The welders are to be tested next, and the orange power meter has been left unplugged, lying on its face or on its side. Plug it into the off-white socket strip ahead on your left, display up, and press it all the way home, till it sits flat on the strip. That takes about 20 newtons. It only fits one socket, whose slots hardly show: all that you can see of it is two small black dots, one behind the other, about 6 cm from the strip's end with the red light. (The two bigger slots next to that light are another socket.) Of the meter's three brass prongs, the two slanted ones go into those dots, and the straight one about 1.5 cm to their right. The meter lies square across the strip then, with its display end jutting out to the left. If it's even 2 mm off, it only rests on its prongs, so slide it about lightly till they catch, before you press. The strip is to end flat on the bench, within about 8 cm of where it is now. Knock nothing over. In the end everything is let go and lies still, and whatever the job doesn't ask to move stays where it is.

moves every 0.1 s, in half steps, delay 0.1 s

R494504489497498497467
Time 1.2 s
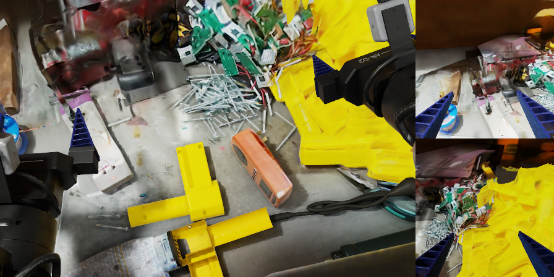C572 R550667340473558577593496536104e580662238 L444667315496526596600496506103e457660184

R490510479491498496467
R477518456481494492480e530492523
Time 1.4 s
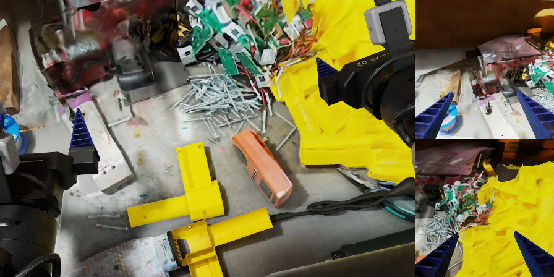C572 R549668338473561575593496536082e581662239 L444667315496526596600496506103e457660184

R466526438474492486500e536488534
R453536414467486481500
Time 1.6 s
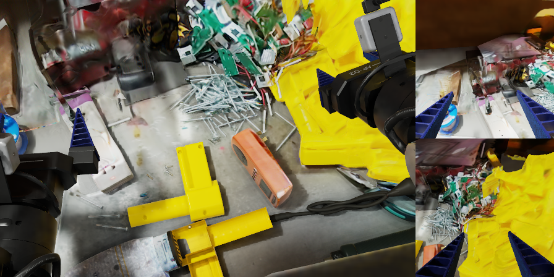C572 R547671332474568569592496538071e583661242 L444667315496526596600496506103e457660184

R444544398461484479500
R441544395459484481500e627398644
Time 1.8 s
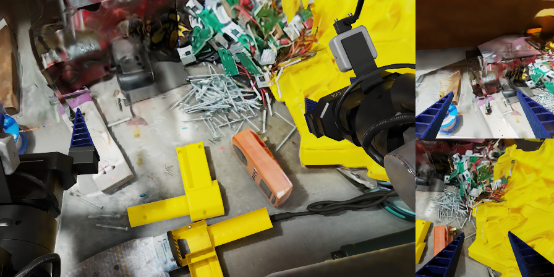C572 R541675323476578558590496543071e586658248 L444667315496526596600496506103e457660184

R454550392456480474500e593378657
R464548402460482475500e525404620
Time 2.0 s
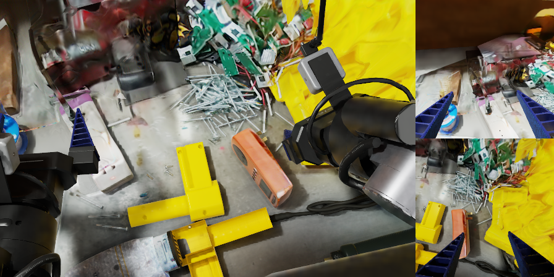C572 R535679311477587543587499549071e596649261 L444667315496526596600496506103e457660184

R472536429471486482500
R476524452480492490500
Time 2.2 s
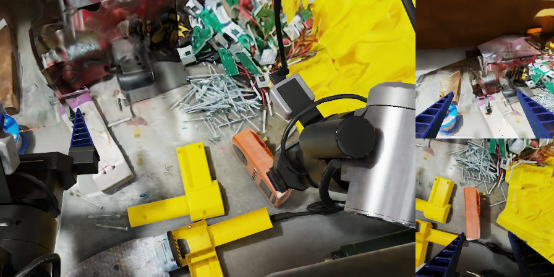C572 R531684301482594529584499554071e598641272 L444667315496526596600496506103e457660184

R484514472489494494500e487476530
R492506488495498497500e498480520
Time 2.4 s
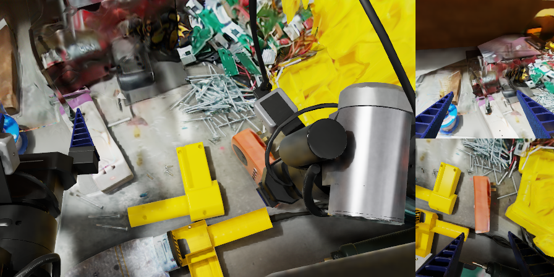C572 R529686297485596523583500556071e596639275 L444667315496526596600496506103e457660184

hold
hold
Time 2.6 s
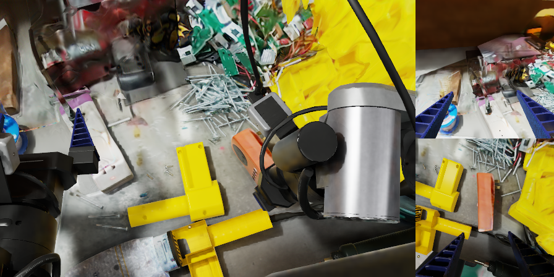C572 R528687296485597521583500557071e595637277 L444667315496526596600496506103e457660184

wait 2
R500506502500500500495
R499512504500500500495
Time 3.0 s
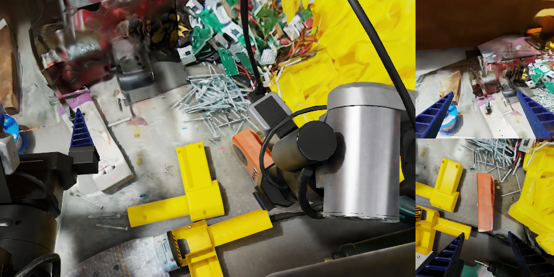C572 R528687296485597521583500556070e595637277 L444667315496526596600496506103e457660184

R496528507500502500500e510484508
R494542509500504500500e510480512
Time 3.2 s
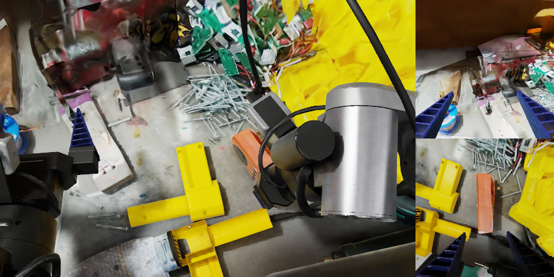C572 R528689297485597521583500556067e596637277 L444667315496526596600496506103e457660184

R495556513
R493564515500502498500
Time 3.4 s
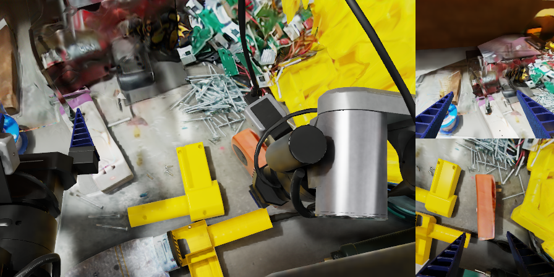C572 R527694298485596522583500555067e597635278 L444667315496526596600496506103e457660184

R494560509
R494552507e496502499
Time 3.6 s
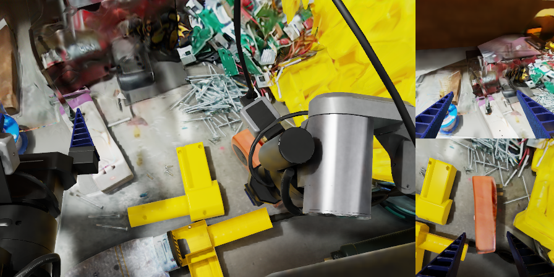C572 R526700300486596522584500555067e596637277 L444667315496526596600496506103e457660184

R497534505e499494504
R501520506
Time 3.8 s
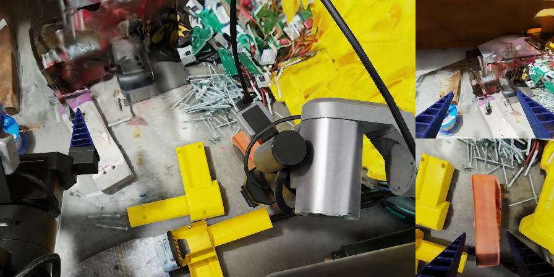C572 R525705300486597522584500555067e596637277 L444667315496526596600496506103e457660184

R499508504500500500460
R498504500500500500460
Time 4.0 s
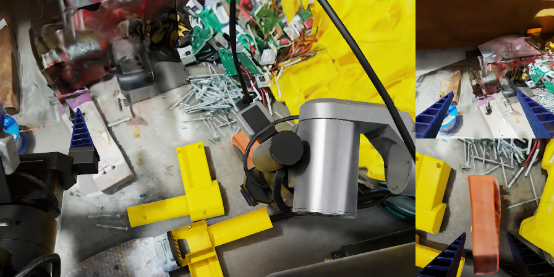C572 R525706301486597522584500554060e596637277 L444667315496526596600496506103e457660184

R498502498500500500460
R498502498500500500467
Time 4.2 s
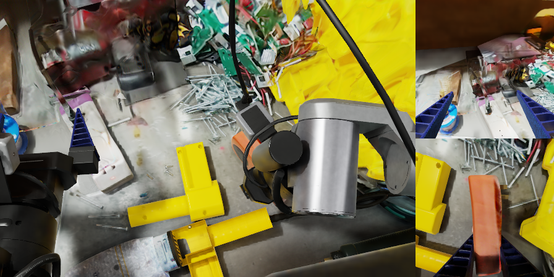C572 R525706301486597522584500554034e595637277 L444667315496526596600496506103e457660184

R500502498500500500467
R500500498500500500467
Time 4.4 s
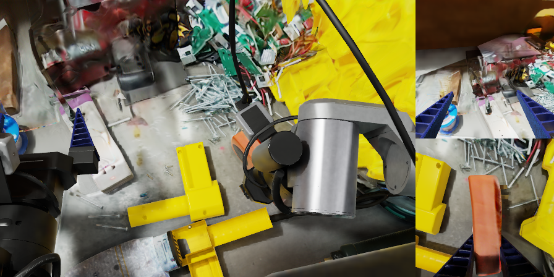C572 R525706301486597522584500554034e595637277 L444667315496526596600496506103e457660184

R500494498 L504498501496498491484
R500486498 L506498501493496484484
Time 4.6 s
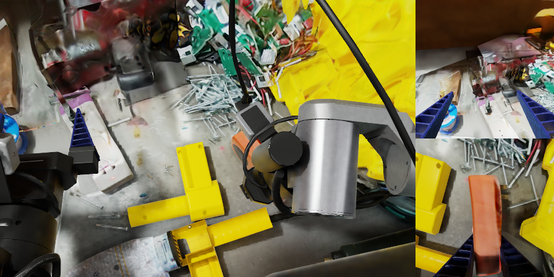C572 R525706300486597522584500554034e595637277 L444667315496527596600495506100e457660184

R500464502 L513488507487492465492e482508535
R497446505 L519486508478490448500e470510555
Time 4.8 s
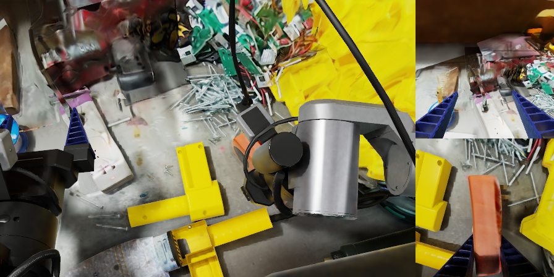C572 R526705300487597521584500554034e595636278 L445668315496532595599485509089e457661187

R490424508503502505490 L524476511472486439500
R488412508505506507490e501452535 L530476513467478425500
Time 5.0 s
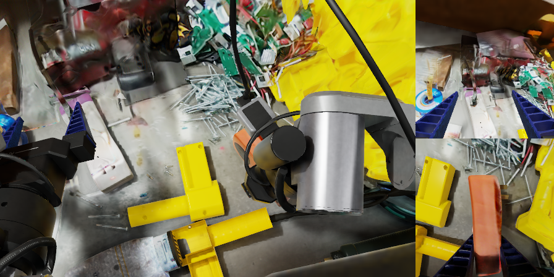C572 R525699300487597521584500554034e595634280 L447667315500542591593466516088e455662194

R459424518514520521490e501466523 L532474515465470425500e484500623
R434444523521534535490 L530478515460468428500e472486623
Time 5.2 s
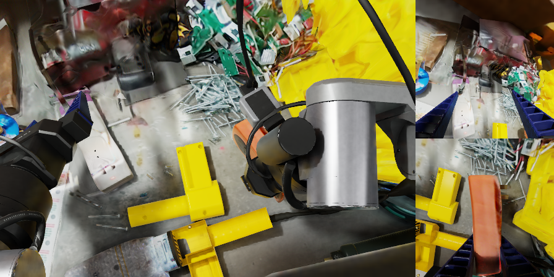C572 R523690301483596524587503549034e595631282 L451665316505554584577444531088e455663206

R423462514519538543490 L528484514457464434500
R424472512519538545490 L530486515455458435500
